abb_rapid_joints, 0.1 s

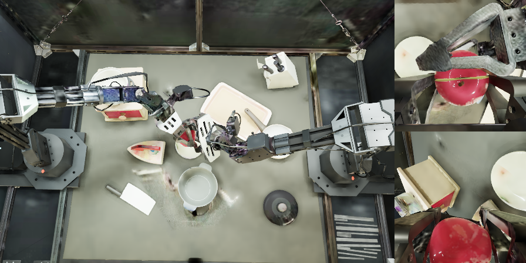R joints 4 13 25 102 -32 33, 82 32 113, 46 62 -63, -63 -27 -73, 48. L joints 20 4 29 -56 41 17, 45 30 125, -36 -61 -71, -55 -47 69, 49. Camera -186 -8 1001, 28 1 -96, 2 -100 0
T_ROB_R: MoveAbsJ [3.6,13.4,25.4,102.2,-31.9,33.3], vmax, fine, tool0;
T_ROB_R: g_MoveTo 48.0;
T_ROB_L: MoveAbsJ [20.4,4.0,28.9,-56.4,41.5,17.2], vmax, fine, tool0;
T_ROB_L: g_MoveTo 49.3;

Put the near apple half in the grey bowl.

T_ROB_R: MoveAbsJ [3.6,13.3,25.3,101.9,-31.7,33.4], vmax, fine, tool0;
T_ROB_R: g_MoveTo 29.7;
T_ROB_L: MoveAbsJ [20.3,4.0,28.9,-56.5,41.5,17.2], vmax, fine, tool0;
T_ROB_L: g_MoveTo 54.4;
